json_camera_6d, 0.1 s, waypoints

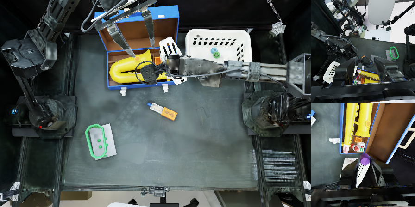R 49 -170 708, -15 -32 94, -37 -86 -35, 31. L -33 -137 476, 39 83 39, -92 39 10, 46. Camera 860, -2 -22 -98
{"right": {"position": [0.049, -0.170, 0.708], "rotation": [-0.916, 0.402, -0.004, -0.375, -0.857, -0.353], "gripper": 0.031}, "left": {"position": [-0.033, -0.137, 0.476], "rotation": [0.070, 0.395, -0.916, -0.916, 0.388, 0.097], "gripper": 0.046}}

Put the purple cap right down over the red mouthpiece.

{"right": {"position": [0.058, -0.177, 0.740], "rotation": [-0.926, 0.377, -0.024, -0.370, -0.917, -0.152], "gripper": 0.000}, "left": {"position": [-0.033, -0.137, 0.476], "rotation": [0.072, 0.408, -0.910, -0.919, 0.383, 0.099], "gripper": 0.046}}
